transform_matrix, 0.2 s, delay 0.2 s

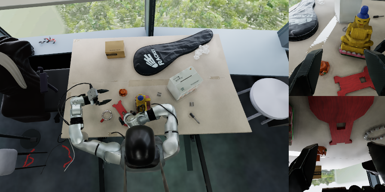R 226 92 71, 44 29 -85, -48 88 5, 69. L 317 176 192, 28 -92 -28, -96 -29 0, 54. Camera 3 -15 1039, 33 -2 -94, -6 -100 0
right matrix: -0.757 -0.479 0.445 0.226 -0.383 0.876 0.292 0.092 -0.530 0.051 -0.847 0.071; gripper: 0.069
left matrix: 0.084 -0.956 0.280 0.317 -0.272 -0.292 -0.917 0.176 0.959 0.000 -0.285 0.192; gripper: 0.054

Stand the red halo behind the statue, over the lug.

right matrix: -0.724 -0.506 0.469 0.232 -0.421 0.862 0.282 0.102 -0.547 0.006 -0.837 0.060; gripper: 0.070
left matrix: 0.085 -0.956 0.281 0.317 -0.272 -0.294 -0.916 0.176 0.958 0.001 -0.285 0.192
